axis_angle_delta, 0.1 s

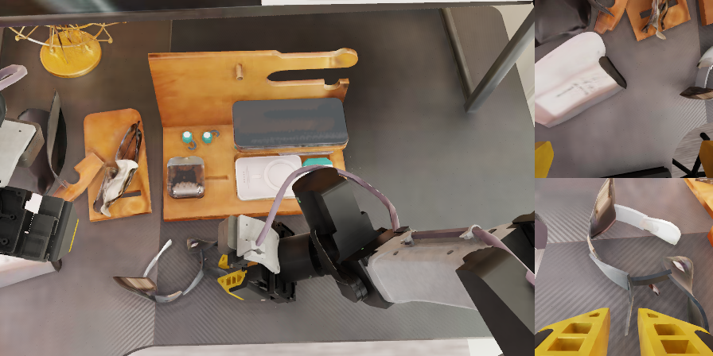R 194 -7 31, -2 85 -53, 100 -3 -7, 16. L 209 224 182, 20 -4 -98, -21 -98 0, 93. Camera -2 -6 738, 43 -8 -90, -3 -100 7

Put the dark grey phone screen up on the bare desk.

right position: 1.5 -1.0 3.8; rotation: 0.24 -0.53 -0.82 5.4; gripper: 2.8
left position: 0.0 0.0 0.0; rotation: -0.92 0.35 -0.16 0.1; gripper: 9.4
